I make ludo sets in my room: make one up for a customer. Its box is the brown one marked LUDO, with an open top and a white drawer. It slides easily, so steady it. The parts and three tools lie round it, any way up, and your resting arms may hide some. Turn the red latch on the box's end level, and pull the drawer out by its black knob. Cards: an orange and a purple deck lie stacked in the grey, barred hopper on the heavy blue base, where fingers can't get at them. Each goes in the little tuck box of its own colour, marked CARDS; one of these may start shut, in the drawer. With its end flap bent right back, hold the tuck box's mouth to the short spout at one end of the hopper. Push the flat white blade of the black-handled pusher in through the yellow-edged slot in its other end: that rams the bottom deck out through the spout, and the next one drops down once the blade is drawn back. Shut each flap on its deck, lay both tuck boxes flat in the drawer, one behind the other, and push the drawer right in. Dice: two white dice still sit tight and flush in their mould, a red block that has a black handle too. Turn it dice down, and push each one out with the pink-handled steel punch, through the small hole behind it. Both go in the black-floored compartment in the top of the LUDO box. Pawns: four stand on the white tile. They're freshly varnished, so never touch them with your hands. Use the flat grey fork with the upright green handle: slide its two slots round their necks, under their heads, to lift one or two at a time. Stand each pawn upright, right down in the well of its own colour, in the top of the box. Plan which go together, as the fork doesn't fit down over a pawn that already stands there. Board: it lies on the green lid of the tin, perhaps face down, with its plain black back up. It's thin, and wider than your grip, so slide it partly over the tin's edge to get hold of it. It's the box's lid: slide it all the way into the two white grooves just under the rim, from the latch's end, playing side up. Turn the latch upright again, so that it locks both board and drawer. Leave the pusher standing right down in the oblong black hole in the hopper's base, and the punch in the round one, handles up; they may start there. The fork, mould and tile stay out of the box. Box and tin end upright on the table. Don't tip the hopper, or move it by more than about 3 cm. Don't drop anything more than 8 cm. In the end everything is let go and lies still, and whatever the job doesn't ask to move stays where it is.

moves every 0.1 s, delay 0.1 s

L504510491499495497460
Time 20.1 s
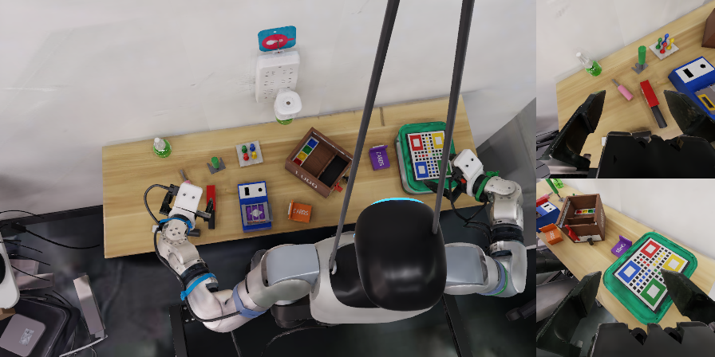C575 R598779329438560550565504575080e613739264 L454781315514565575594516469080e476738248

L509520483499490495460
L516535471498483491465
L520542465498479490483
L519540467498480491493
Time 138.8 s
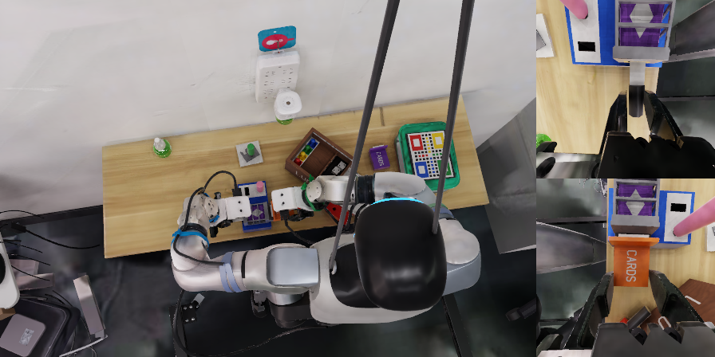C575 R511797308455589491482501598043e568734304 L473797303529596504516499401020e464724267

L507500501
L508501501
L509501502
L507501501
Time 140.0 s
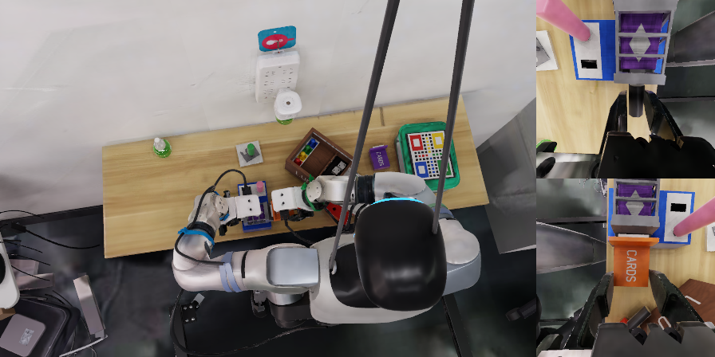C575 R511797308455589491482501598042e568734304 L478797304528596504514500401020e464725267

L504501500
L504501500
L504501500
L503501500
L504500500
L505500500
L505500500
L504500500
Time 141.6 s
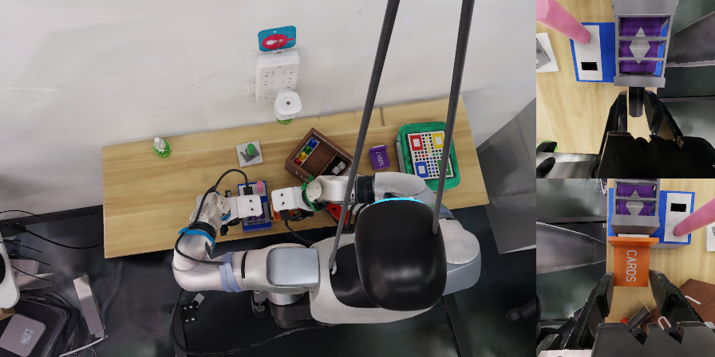C575 R511797308455589491482501598042e569734304 L479797304528596504514500401020e464725267

R511493500 L500496499500500499509
R512487501501500500490 L493493500
R509477501500503500490 L492480501501497499500
R505469501498506502490 L491468502503496498500
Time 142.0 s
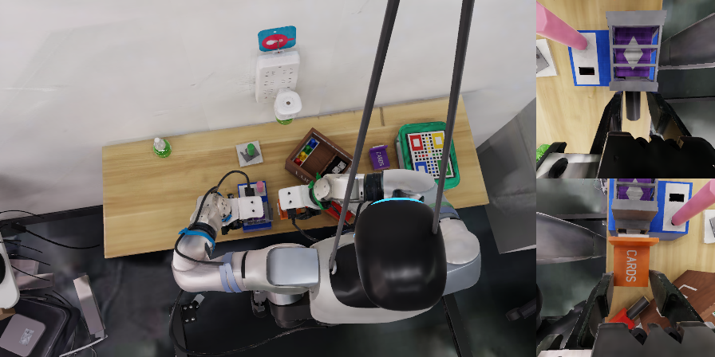C575 R516794309456589492482500598042e573733305 L480796302530595503513499401030e464723266

R504475504494515504490 L502462502510489491500
R502483505491522506490 L515462505517482484500
R501492506489526507490 L526463509522477478500
R500494508490528508490 L530461516525475476500
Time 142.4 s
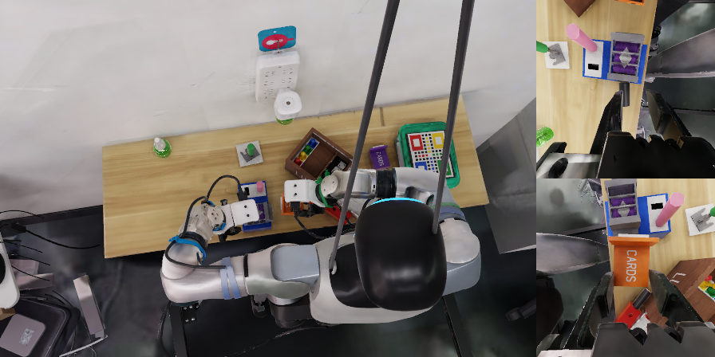C575 R516787309449586495504508600042e578735304 L482785298542588520531506405030e461712260

R500495510490528508490 L535465519525474476500
R500495510490528508490 L537470520524473476500
R500495511491526507490 L542480521522473476500
R500496508491523506490 L543488518518474477500
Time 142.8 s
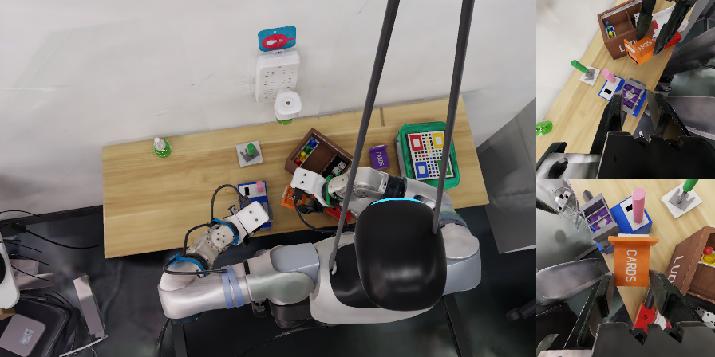C575 R517788311443582503532519593042e582741299 L494776302553566553560515422030e462711254

R498495506493518505490 L537500515511482484500
R499496504495514504490 L529508515506490492500
R499497502497507503490 L515510508502496498500
R499497500499503502490 L506508500
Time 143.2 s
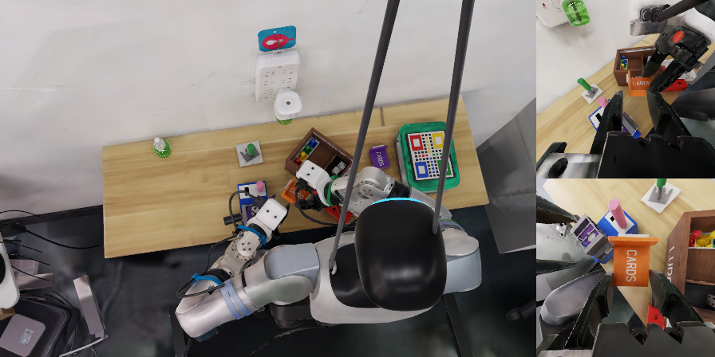C575 R517787314440579510550528582042e582745294 L507774310551544574579511439030e467724247

R498497499 L498506496498500503500
R498497498 L499504497
R498498498 L499503498
R498498498 L500502498
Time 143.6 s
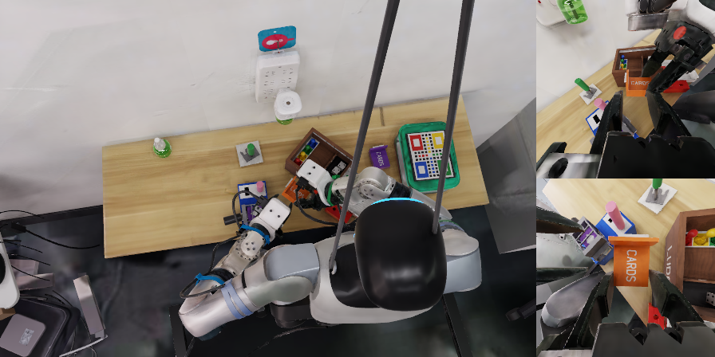C575 R517787314440579511552528581042e582745293 L508776310550545574579512440030e468726247

R498499498 L500501498
R499499498
hold
hold
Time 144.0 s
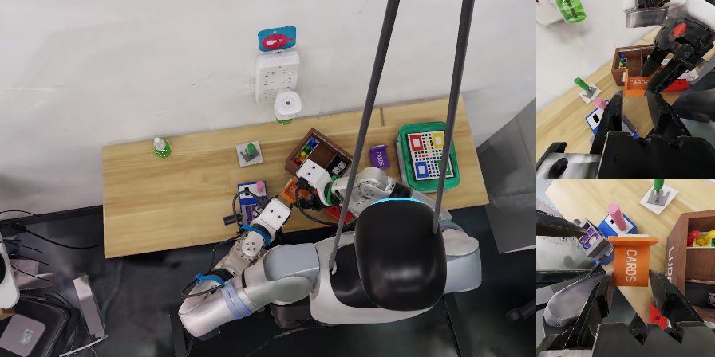C575 R517786314439578511551529581042e582745293 L508776309550546574579512440030e468726247

hold
hold
L501502501500500499470
L502503503501500498470
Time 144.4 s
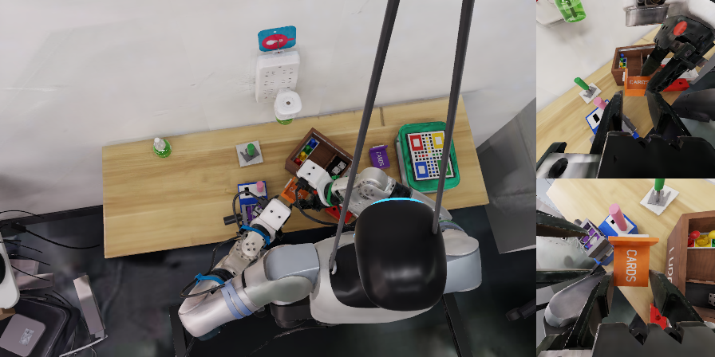C575 R517786314439578511551529581042e582745293 L508776309549546574579512440024e468726247

L504505506501500498484
L506505508
L507505509
L507506509
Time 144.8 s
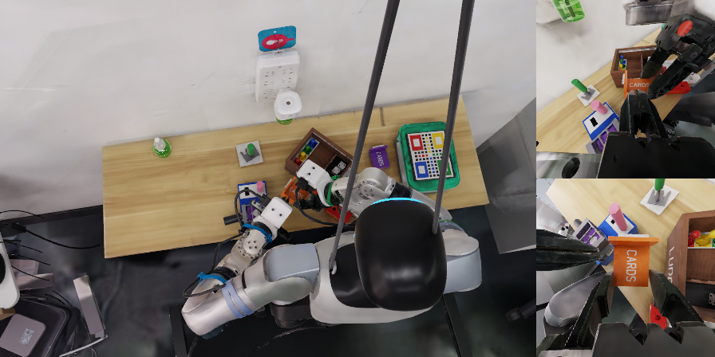C575 R517786313439578510551529581042e582745293 L510777311550544574579511440000e469729249

L507506510
L507506511
L503505509
L500503508
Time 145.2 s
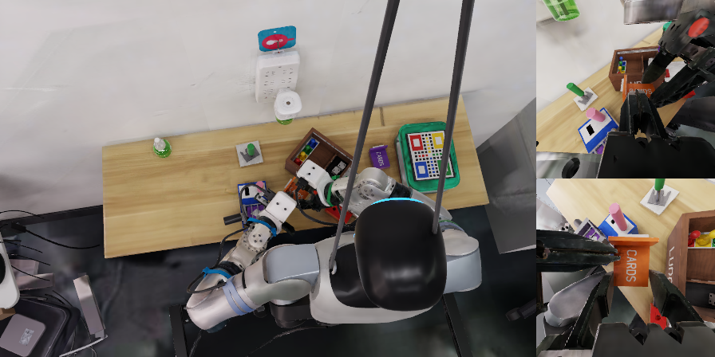C575 R517786313439578510551529581042e582745293 L512779315550544574579511440000e470732250

L496501507
L494499507
L492498508
L490497510
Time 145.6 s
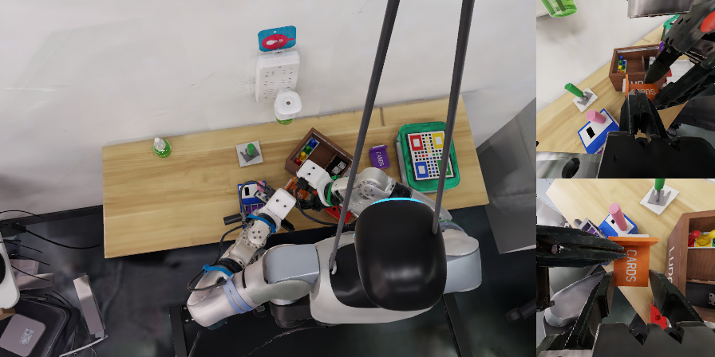C575 R517786313439578510551529581042e582745293 L511780316551546573578511439000e470733252

L490497510
L488497511502498500500
L486498512502497500500
L485500512502497501500
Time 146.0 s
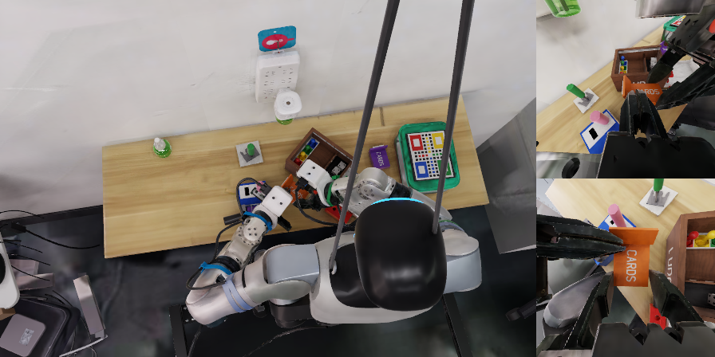C575 R517787314439579511551529581042e582745293 L509779318552545573578510438000e470733253

L487501509
L489502508
L490505506
L491508504
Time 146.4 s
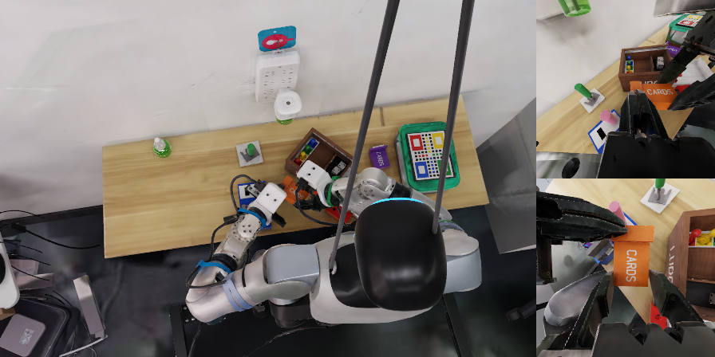C575 R517787313439579510551529581042e582745293 L506780320551544574578511439000e470733253

L493510501
R499499502 L497508500
R499499502 L500507498
L503507497
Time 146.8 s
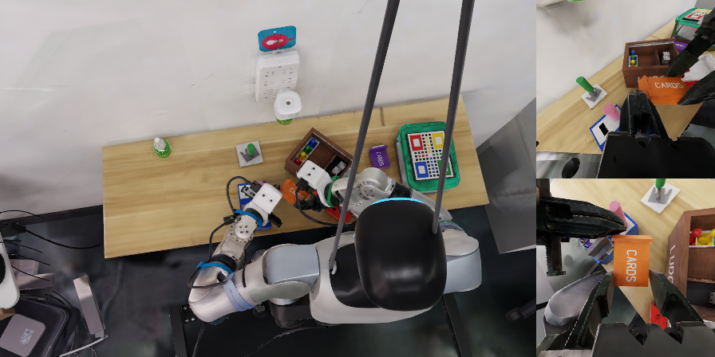C575 R517787313439579510551529581042e582745293 L504783319549545575580511440000e471734253

L503504499
L504503498
L505503497
L505502497
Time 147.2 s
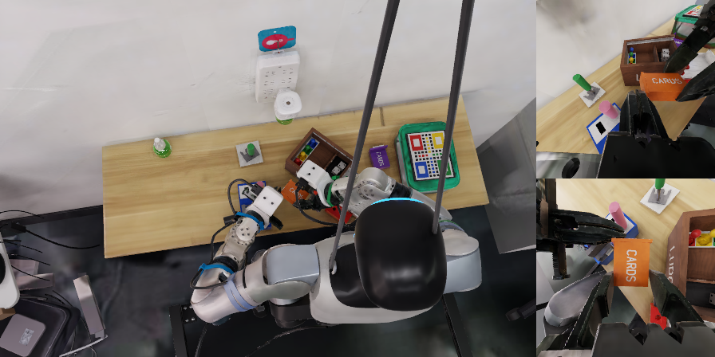C575 R517787313439579510551529581042e582745293 L504785319549544575580512441000e472735253

L507502496
L509502494
L509502494
R499498501 L508501495
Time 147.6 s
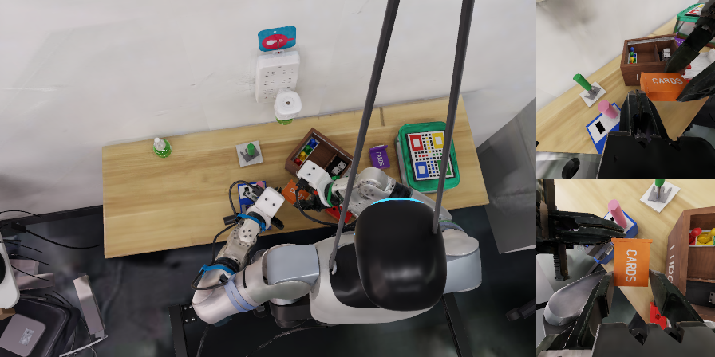C575 R517787313440579510551529581042e582745293 L505785319547544576580514442000e472736253

R499498501 L508501496499503498500
R498498501 L508501496499503498500
R499498501 L508501496499503498500
R499499501 L508501496499503498500
R499499501 L508501496499503498500
R499499501 L507501496499503498500
L507501496499503498500
R503495501 L498497493499503498536
R507492501501500499490 L488493490499503498536
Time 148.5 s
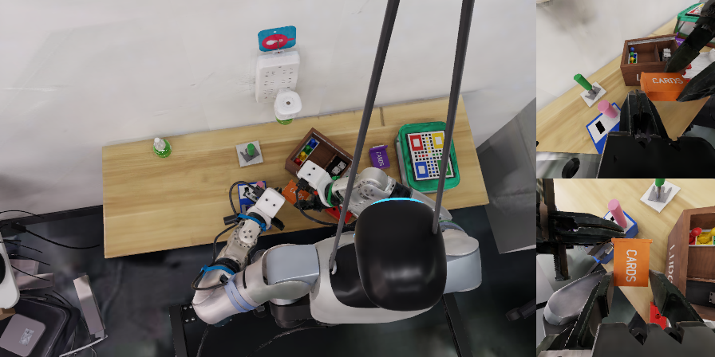C575 R518787313440579510551529581042e583745293 L504785318547544577580515442009e472735252

R513488502501500498490 L482490485496497492528
R518488502501501497490 L480489483493492487510
R531495497500499492490 L472484486492480480500
R538498498500500490490 L471482484489475475500
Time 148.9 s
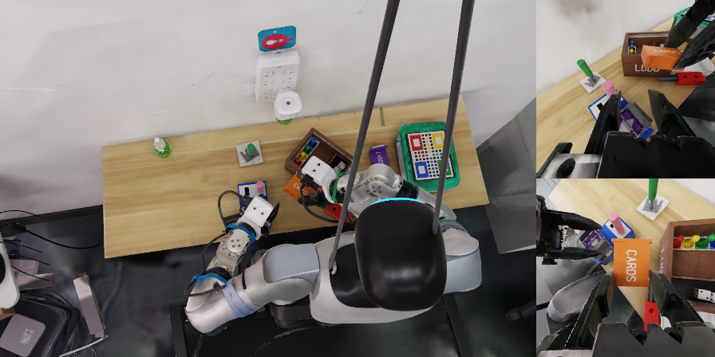C575 R522781315441579514553525581042e586744293 L498783310547546575585499447036e470729247

R540499497500499490490 L471485483487471471500
R542501496500500490490 L472486487487470471500
R543504497501500490490 L475491490487469471500
R543506497501500490490e530487498 L477495492486469471500
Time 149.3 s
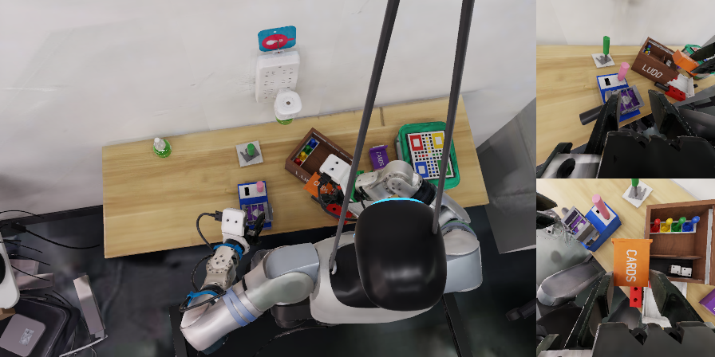C575 R535780316448584517555518581042e593742293 L489779302535547581591462482036e469723241

R542510497501499489490e530484499 L480500494485470470500
R539513496500499490490 L482503494485470470500
R536516495500499490490 L483505494484470470500
R538519498501500489490 L484506493484470471500
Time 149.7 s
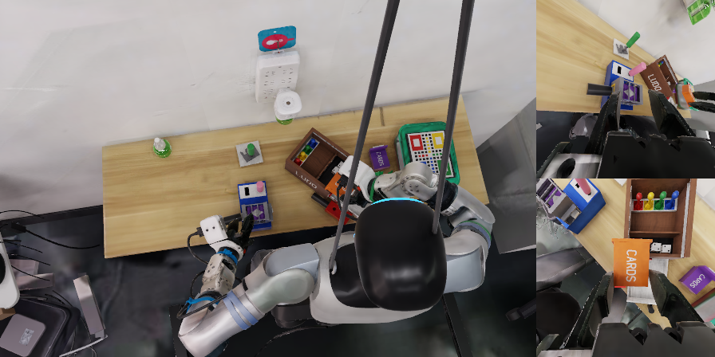C575 R547782316456588519556511582042e602738291 L483780299523552582571434522036e470720238

R535520498501501490490 L484507494484470471500
R531520499501501491490 L484507494484470471500e535525471
R525519498501501493490 L484507494485471471500
R522520498500500493490 L481507492484474473500
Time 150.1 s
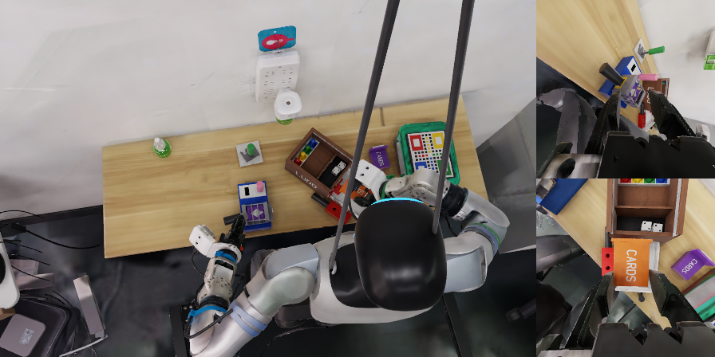C575 R554786316462590521557505582042e606736289 L480783298514560579535423553036e477725235

R518522498499501494490 L482507494486480478500
R515524498499501494490 L486509489487483481500
R513524497499501495490 L490520488489489489500
R511523496498501496490 L496528491493493493500
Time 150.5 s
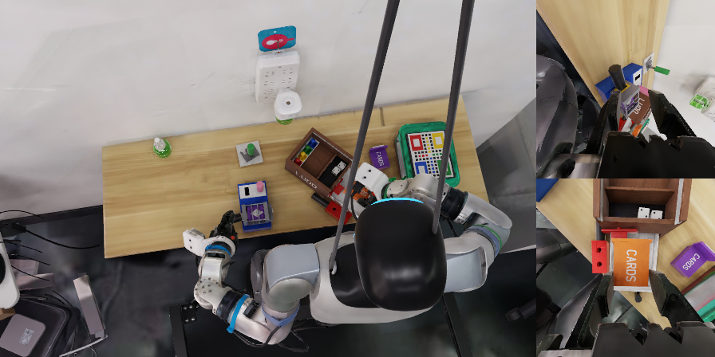C575 R557792316464591522557503582042e607736288 L477786300513566574497426567036e498747242

R511517497498501496490 L496523491494497498500
R511511497498501496490 L501511498498499498500
R511508496498500496490
R510507496498500496490 L501499502
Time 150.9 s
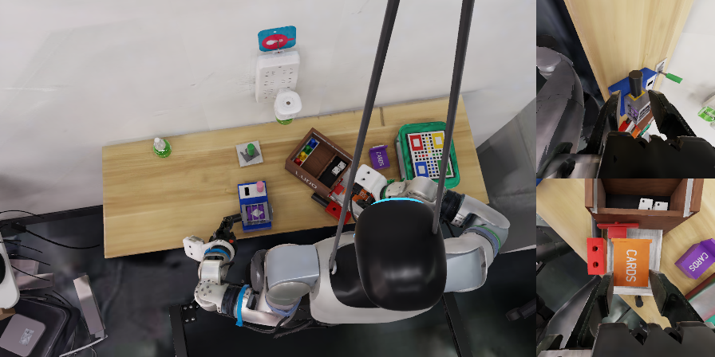C575 R557795317464590522557503582042e607737288 L476792298513571569492431572036e500751249

R511507496498501495490 L500498502
R511506497499501495490 L500498502
R509505497499501496490 L500498503
R506503499 L501498503
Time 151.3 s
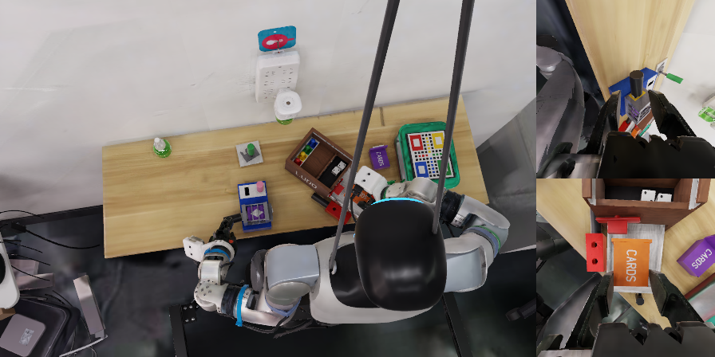C575 R558796316466592521557503582042e607737287 L476793298513571569492431572036e500751249

R504502499 L501499502
R503501499
hold
hold
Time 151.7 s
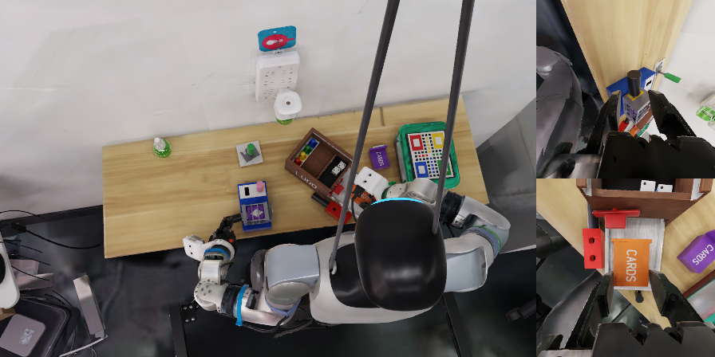C575 R560797315467592521558502581042e607737287 L476792298513570570491430571036e500751249

hold
hold
R499506503
R498512506501502500490
R496515508
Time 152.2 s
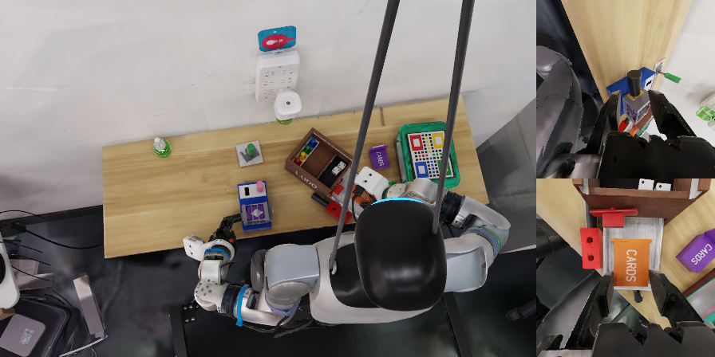C575 R560798316468592522559501581042e606738287 L476792298513570570491430571036e500751249

R491513508
R491511508 L500504504501497500500
R489508509501500501490 L500508508503494500500
R490506508 L500511510502493500500
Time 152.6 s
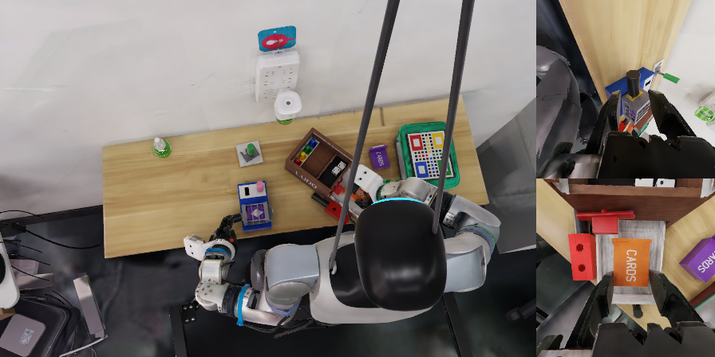C575 R558802319468592523560501580042e603740288 L476793299512569572489429570036e500751249

R491505507 L499512511502494500500
R491503507 L500511510501497500500
R492502506 L501511508
R493501504 L501509505
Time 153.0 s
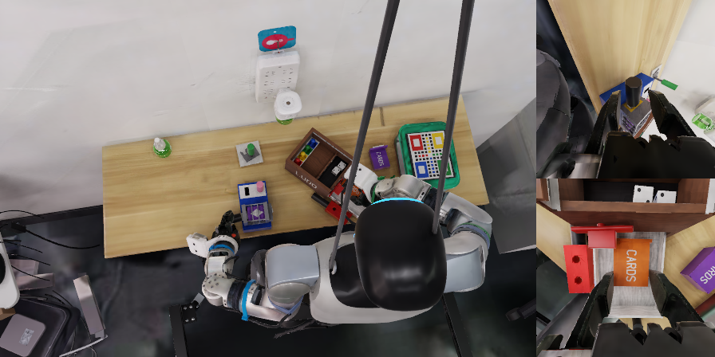C575 R555804321468592523560500580042e600741290 L476796303507566574485427567036e502752251

R493501504 L500505503
R492500504 L499503501
R493500504
R493500504
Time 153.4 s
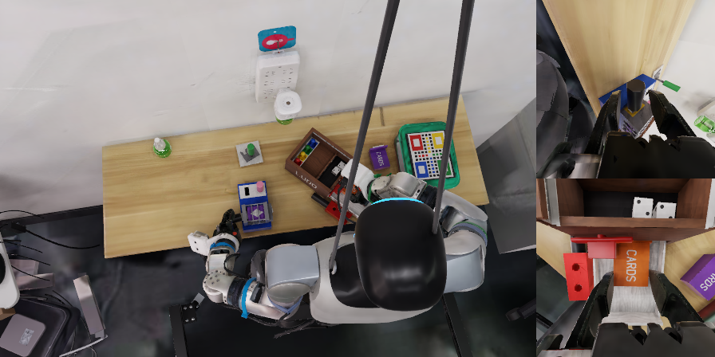C575 R553804323468592524560500580042e598741291 L476798304507567574485427567036e502752252

R492500505
R492500504
R496500502
R497500500
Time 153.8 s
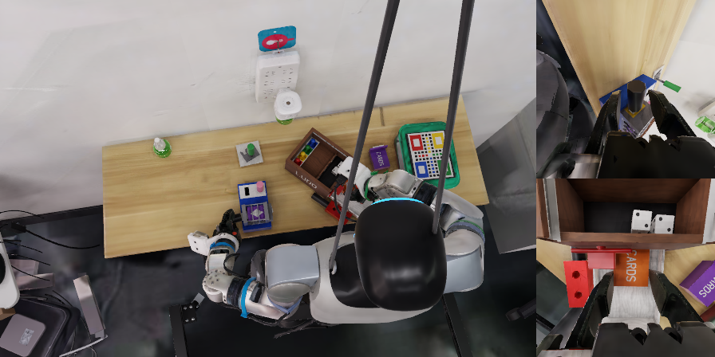C575 R551804324468592524560501580042e596741293 L476798304507567574485427567036e502752252

R497499500
R497500500
R497500500
R498500500
hold
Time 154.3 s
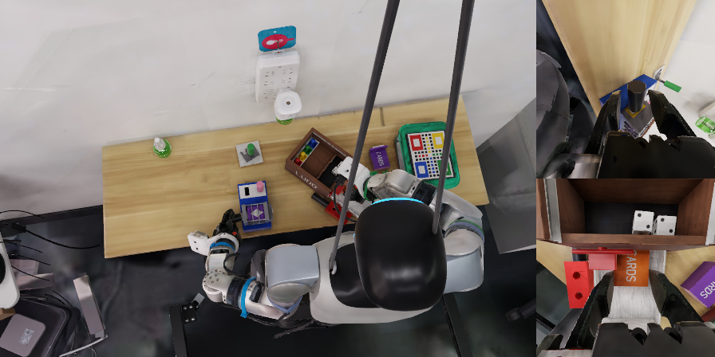C575 R551804324468592523560501580042e596741293 L476798304507567574485428567036e502752252

hold
R499499501501500501514 L500500500500499500464
R499499501501500500509 L500500500500499500464
R499499500500500500507 L500499500500499500478
